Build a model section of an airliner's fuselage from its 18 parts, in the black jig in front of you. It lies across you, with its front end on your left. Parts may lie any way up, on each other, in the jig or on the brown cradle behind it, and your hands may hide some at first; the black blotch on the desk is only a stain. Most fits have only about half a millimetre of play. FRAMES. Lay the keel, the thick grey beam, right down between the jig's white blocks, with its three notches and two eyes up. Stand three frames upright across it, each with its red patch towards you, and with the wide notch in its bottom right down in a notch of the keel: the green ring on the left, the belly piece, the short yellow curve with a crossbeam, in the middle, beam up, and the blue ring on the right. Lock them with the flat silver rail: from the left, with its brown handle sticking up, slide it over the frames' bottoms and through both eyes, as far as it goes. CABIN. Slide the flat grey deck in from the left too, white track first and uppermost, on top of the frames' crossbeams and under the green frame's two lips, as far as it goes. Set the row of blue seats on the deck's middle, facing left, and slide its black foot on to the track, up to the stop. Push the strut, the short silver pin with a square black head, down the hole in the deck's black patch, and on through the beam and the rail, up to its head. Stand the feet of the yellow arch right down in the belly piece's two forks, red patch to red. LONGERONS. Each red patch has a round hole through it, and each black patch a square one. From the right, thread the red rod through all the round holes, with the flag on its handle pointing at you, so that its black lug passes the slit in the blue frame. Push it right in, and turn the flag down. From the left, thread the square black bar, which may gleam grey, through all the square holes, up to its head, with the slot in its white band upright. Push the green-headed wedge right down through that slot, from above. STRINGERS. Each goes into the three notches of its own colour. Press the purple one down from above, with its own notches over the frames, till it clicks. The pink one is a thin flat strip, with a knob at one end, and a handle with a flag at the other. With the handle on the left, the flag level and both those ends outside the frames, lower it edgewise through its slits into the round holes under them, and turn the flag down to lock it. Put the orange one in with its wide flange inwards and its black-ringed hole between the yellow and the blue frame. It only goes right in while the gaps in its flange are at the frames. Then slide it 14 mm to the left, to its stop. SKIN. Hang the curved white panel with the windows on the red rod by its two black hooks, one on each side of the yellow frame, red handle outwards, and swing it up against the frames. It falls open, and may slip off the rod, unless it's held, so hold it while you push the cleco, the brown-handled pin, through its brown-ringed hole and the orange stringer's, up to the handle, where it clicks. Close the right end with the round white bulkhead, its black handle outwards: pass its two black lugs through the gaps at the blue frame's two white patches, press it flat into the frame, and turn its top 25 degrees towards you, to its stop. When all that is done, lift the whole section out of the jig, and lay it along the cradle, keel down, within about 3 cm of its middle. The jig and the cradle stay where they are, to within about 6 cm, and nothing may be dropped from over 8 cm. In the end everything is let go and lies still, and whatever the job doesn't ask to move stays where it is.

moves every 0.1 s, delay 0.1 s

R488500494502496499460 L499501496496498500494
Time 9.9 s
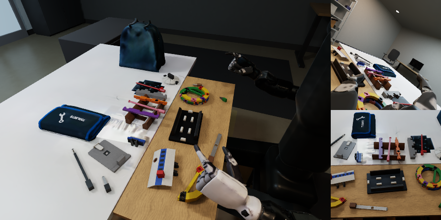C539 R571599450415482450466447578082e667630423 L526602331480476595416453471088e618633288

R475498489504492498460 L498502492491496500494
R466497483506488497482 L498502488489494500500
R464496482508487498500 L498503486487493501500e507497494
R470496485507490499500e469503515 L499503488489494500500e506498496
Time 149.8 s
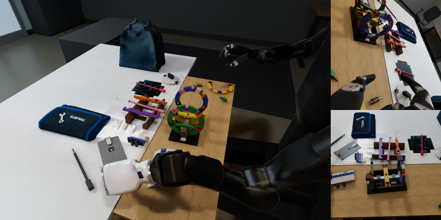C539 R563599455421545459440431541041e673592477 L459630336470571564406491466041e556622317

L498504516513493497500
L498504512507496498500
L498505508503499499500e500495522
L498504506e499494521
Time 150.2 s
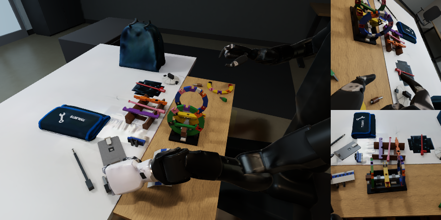C539 R563599455421545459440431541041e673592477 L458632339466563569410499457041e557621329

L498503510
L498504511
L498504509
L498505507e499493518
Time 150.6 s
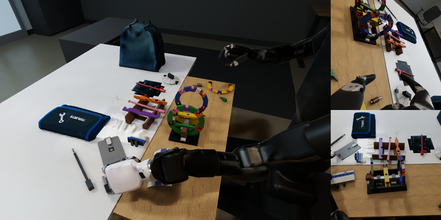C539 R563599455421545459440431541041e673592477 L458633342466562571410500457041e557620334

L499503505e498492521
L499499508
L500497507
L500499504
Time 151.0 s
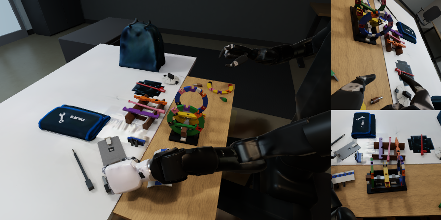C539 R563599455421545459440431541041e673592477 L457634343466562571410500457041e557618338

hold
hold
L500501502
L499503503
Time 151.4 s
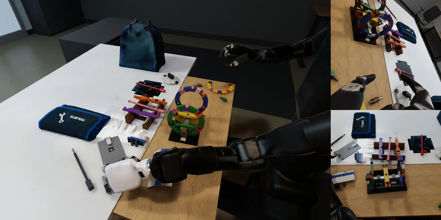C539 R563599455421545459440431541041e673592477 L457634343466562571410500457041e557618339

L498504504
L498504504e499494512
L498503503e499493513
L498501506
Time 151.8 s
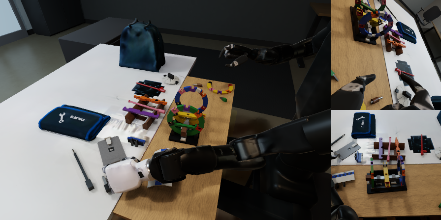C539 R563599455421545459440431541041e673592477 L457637344467563571410500457041e556617340

L497501506
L497503505
L498504504
L498503504
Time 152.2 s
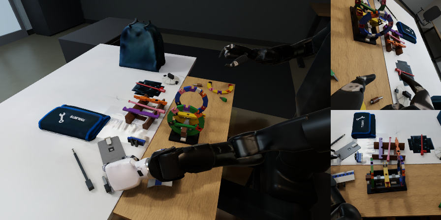C539 R563599455421545459440431541041e673592477 L456637346467562571409500458041e556616343

L498503504e499496508
L497503504e498495508
L497500504
L498499503
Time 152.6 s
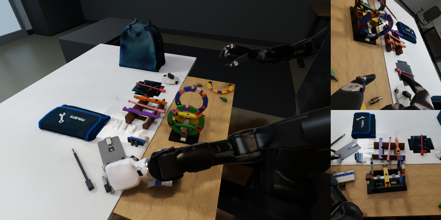C539 R563599455421545459440431541041e673592477 L455639348467562571409501458041e555615344

hold
hold
hold
L500499499500499501460
L500499499500499500460
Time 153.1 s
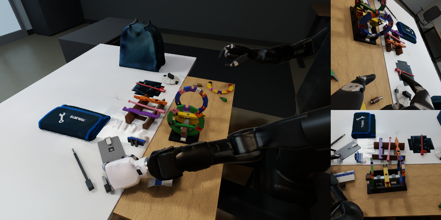C539 R563599455421545459440431541041e673592477 L455639348467562571410500457029e555614344

L500500500500499500476
L500500500500500500475
L500500500500500500475
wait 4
L500492500
L500483500
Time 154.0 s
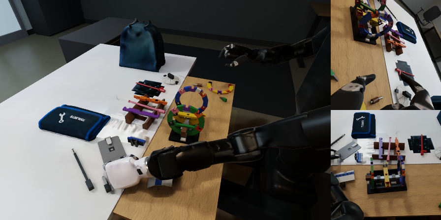C539 R563599455421545459440431541041e673592477 L455638348467562571410500457029e555614345

L500476500
L498472501
L498476502
L498479502
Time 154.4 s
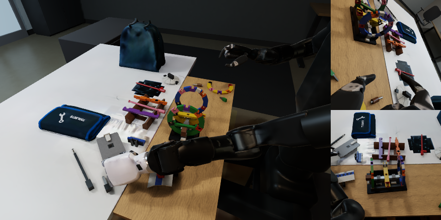C539 R563599455421545459440431541041e673592477 L455632347467562571410501457029e554613346

L499488501
L499493501e498494506
L500497501e498495506
L500496502
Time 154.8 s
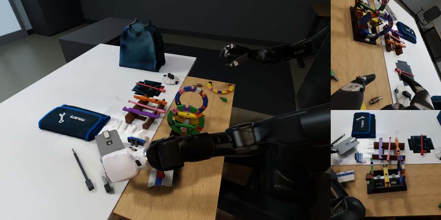C539 R563599455421545459440431541041e673592477 L455628347466563570410500457029e554611347

L500497502
L500498501
hold
hold
hold
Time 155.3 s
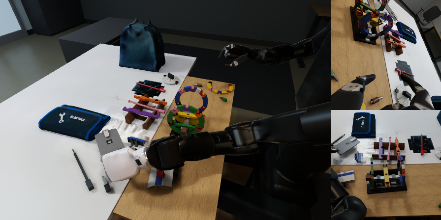C539 R563599455421545459440431541041e673592477 L455628348466562571410500457029e553610348

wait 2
L499500501e499500499
L497499503500501501490e497499499
L493499506499502501490e495497498
L489498511499504502490e493495497
L486496515499505503490e490494496
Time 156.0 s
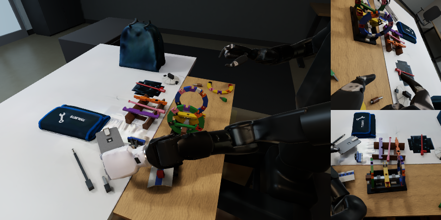C539 R563599455421545459440431541041e673592477 L454628351468562572408499460029e552609348

L484494517499505503490e488492494
L482493521499506503490e487490494
L481492524498507504490e485488493
L480492526498508505490e483487492
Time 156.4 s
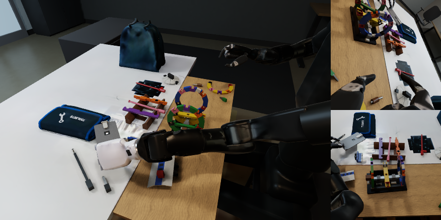C539 R563599455421545459440431541041e673592477 L449627358471562573406496466029e549607347

L481492527499508505490e482485492
L482493527499508504490e482483491
L483493528499508504490e481482490
L484492527499508504490e480480489
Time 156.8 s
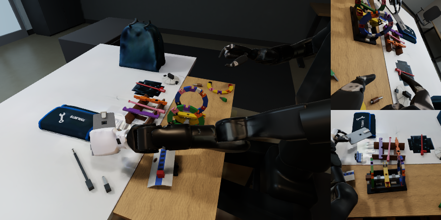C539 R563599455421545459440431541041e673592477 L441624371476561575403489478029e542601343

L487494525499507503490e480478489
L489495522500506503490e481477489
L491496520500506503490e481475488
L493498516500505502490e481474487
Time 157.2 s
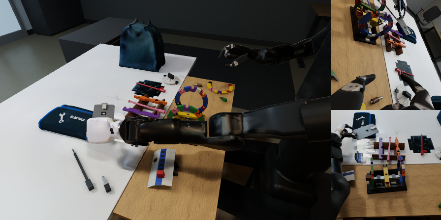C539 R563599455421545459440431541041e673592477 L438623380480560577402485486029e536594340

L495498512500504501490e481472486
L497499507500503500490e482471486
L499500501e483471486
L500500496501500499490e485470485
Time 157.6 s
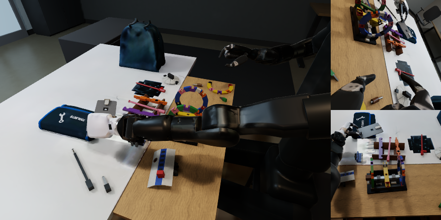C539 R563599455421545459440431541041e673592477 L438623386484559579402484492029e530586336

L503504492e483464482
L506510487499498499490e478450477
L513519483495499497490e472433474
L516521477495497496490e467415474
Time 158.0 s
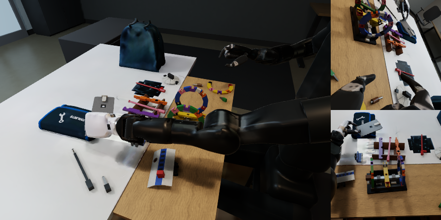C539 R563599455421545459440431541041e673592477 L437620384481554582402485487029e531590331

L521523471495496494490e463399477
L528529468495496492490e462385484
L534537462493495489490e461373495
L538544454492493487490e462365506
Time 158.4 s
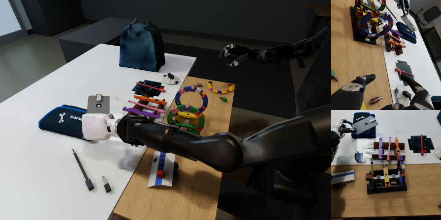C539 R563599455421545459440431541041e673592477 L436615379475550583403484481029e530591320

L538549443491490485490e465360519
L537549432490487485490e468360531
L533546422489483485490e472364541
L529541413489480485490e477372549
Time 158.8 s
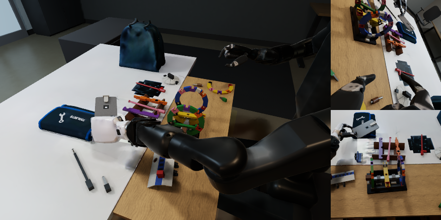C539 R563599455421545459440431541041e673592477 L446618378478550584402490481029e525579306

L523536406488478487490e481383554
L517528402488476489490e486396555
L510519401488475492490e490410554
L502508403488475495490e494424548
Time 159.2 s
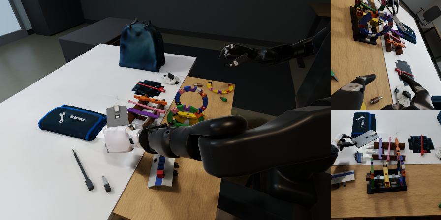C539 R563599455421545459440431541041e673592477 L456628371482554582403502477029e522563307

L495498410488477499490e497439539
L491489428490482503490e499454530
L491485458493491504490e501472522
L495489488497498502490e501486516
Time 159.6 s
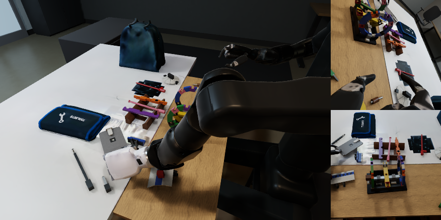C539 R563599455421545459440431541041e673592477 L455628347467562571410500457029e520550312

L498495501e500494515
Le500497514
Le500498514
Le500498514
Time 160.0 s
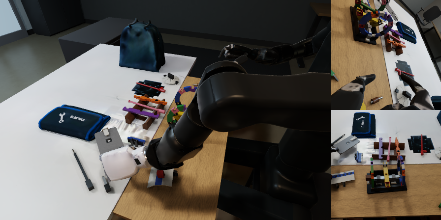C539 R563599455421545459440431541041e673592477 L455627348466562571410500457029e521547312

Le500498514
L510499498500504500490
L521497497500508500490
L530494491500511500490
L531490485501511500490
L522491485501507500490
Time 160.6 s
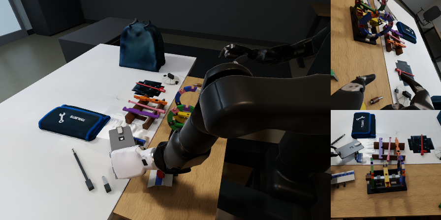C539 R563599455421545459440431541041e673592477 L467626349481563575403500475029e521545304

L522491485501507500490
L528490489501511501490e510495460
L527491488501509500490e511497459
L525491484501508500490
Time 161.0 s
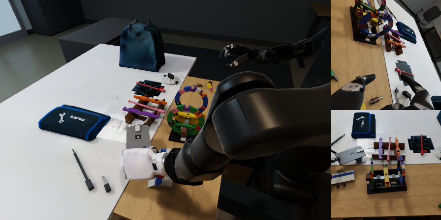C539 R563599455421545459440431541041e673592477 L476623347491562578401500489029e524543294

L530492485500511500490
L528493487501510500490e514498464
L528492488501510500490e517500460
L529491487501510500490
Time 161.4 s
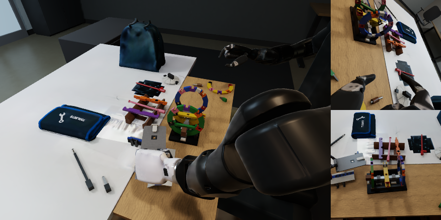C539 R563599455421545459440431541041e673592477 L488620344504562578400499506029e528541282

L527494486500509499490
L523495489500508499490e516501472
L519495493500507500490e516504472
L514495492501504500490
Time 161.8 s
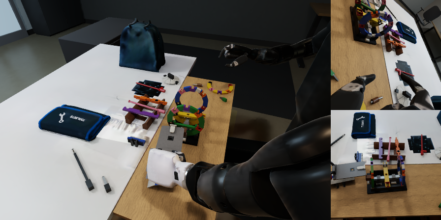C539 R563599455421545459440431541041e673592477 L498618342516563576402499521029e533541272

L512498491501503500490
L509499495
L506502499500501500490e508510486
L504505501e507513487
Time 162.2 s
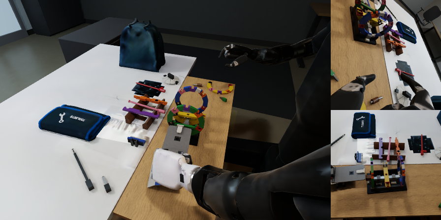C539 R563599455421545459440431541041e673592477 L502618340519563576403499525029e536542267

L503507500
L504509499500500499490
L505508502
L502506502
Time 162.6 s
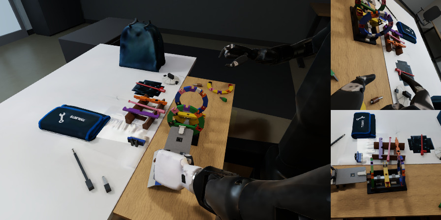C539 R563599455421545459440431541041e673592477 L504620341520563575403500526029e537545264

L501503502e503509495
Le504507494
hold
L501502497
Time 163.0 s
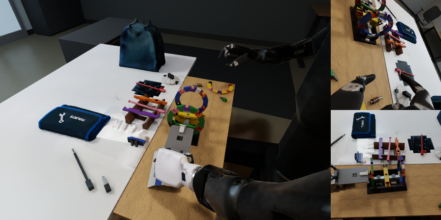C539 R563599455421545459440431541041e673592477 L504621342520562576404499526029e537547264

L500501498
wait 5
L501500502500501500490
L502499505
L503499506499502499490
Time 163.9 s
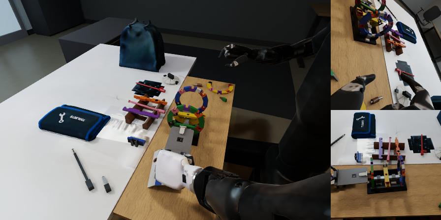C539 R563599455421545459440431541041e673592477 L504621342520562575404499526029e537548264

L504499506
L502498506e501504498
L501499506e502506497
L501499506
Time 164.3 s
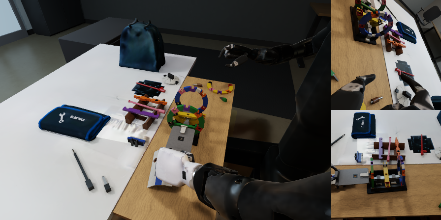C539 R563599455421545459440431541041e673592477 L505620344521563575404499528029e537548264

L503502503
L503501503
L502500504
L501500504
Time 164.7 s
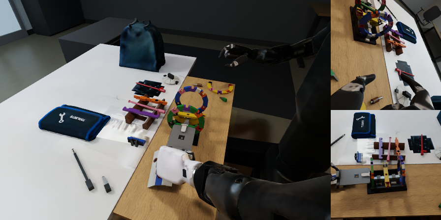C539 R563599455421545459440431541041e673592477 L505620344522563574404500528029e538549263

L501500505
L501499505
L501499506e500505499
L501500505e501506499
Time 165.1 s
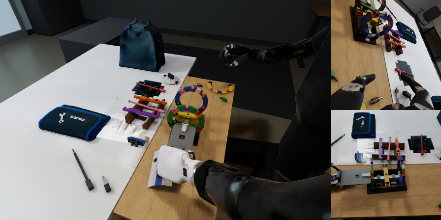C539 R563599455421545459440431541041e673592477 L505620346521563574404499528029e537549264

L502500504
L504502503
L502501504
L502500505
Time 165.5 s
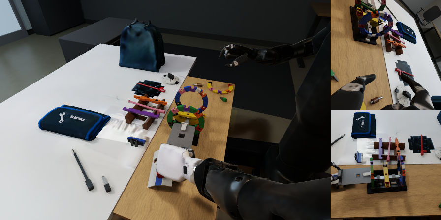C539 R563599455421545459440431541041e673592477 L506620346521563575404500528029e537550263

L502500505
L502500505
L501500505
L502500507
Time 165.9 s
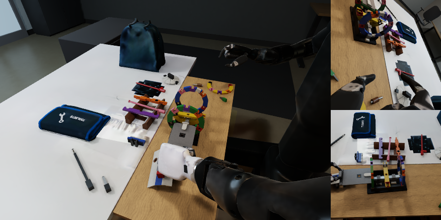C539 R563599455421545459440431541041e673592477 L506620347522563574404500528029e537550264

L502500509
L503500510
L503500510
L503500510
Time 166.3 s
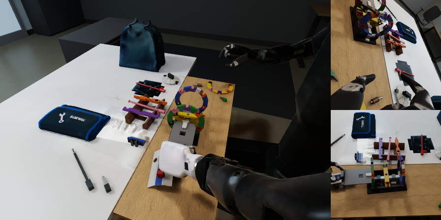C539 R563599455421545459440431541041e673592477 L507621350521563575404500528029e536551265

L503500510
L503500508
L503500508
L503500509
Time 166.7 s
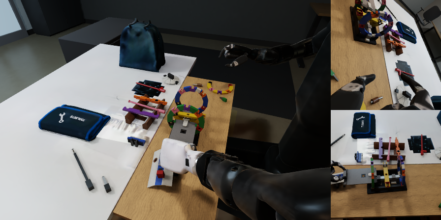C539 R563599455421545459440431541041e673592477 L508621352521563575404500527029e535551267

L502500509
L502500509
L503500509
L503499508
